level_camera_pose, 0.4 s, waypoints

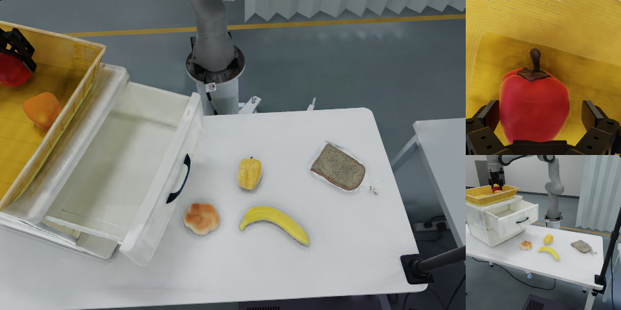R -522 482 519, -1 100 -1, 100 1 0, 80. Camera 862, -3 87 50, 100 3 0
R370620380499600499600501500080

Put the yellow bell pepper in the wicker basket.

R383603378500600500600500500085
